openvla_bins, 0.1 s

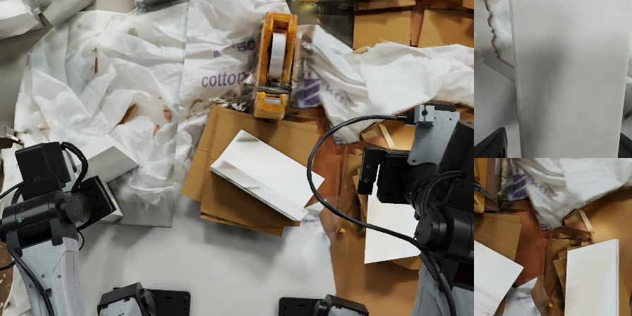R 239 1 662, 1 -35 94, 100 5 1, 98. L -271 86 808, -12 4 99, 87 -48 12, 60. Camera 983, 0 -17 -98

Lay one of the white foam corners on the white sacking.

128 128 128 128 128 128 255 128 128 128 128 128 128 53
